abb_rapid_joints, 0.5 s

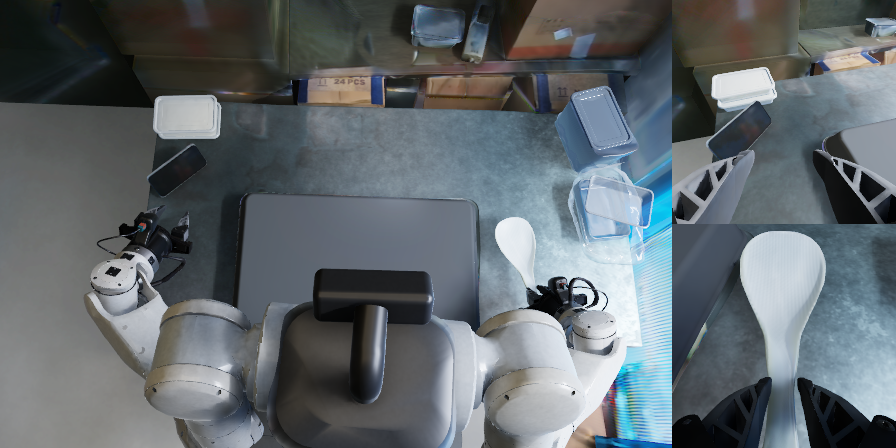R joints -120 -80 128 -88 -17 13 53, 213 -421 59, 55 15 -82, 26 -97 0, 24. L joints 111 -89 -134 -104 15 17 -60, 327 385 188, 79 -20 -58, -24 -97 0, 48. Camera -45 41 1361, 30 0 -96, 3 -100 1
T_ROB_R: MoveAbsJ [-120.0,-80.2,128.5,-88.4,-17.1,13.2,52.7], vmax, fine, tool0;
T_ROB_R: g_MoveTo 23.5;
T_ROB_L: MoveAbsJ [110.7,-89.2,-134.5,-104.0,15.0,16.9,-60.0], vmax, fine, tool0;
T_ROB_L: g_MoveTo 47.8;

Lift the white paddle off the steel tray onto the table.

T_ROB_R: MoveAbsJ [-116.3,-78.3,127.5,-79.3,-17.3,8.1,50.6], vmax, fine, tool0;
T_ROB_R: g_MoveTo 0.0;
T_ROB_L: g_MoveTo 47.9;
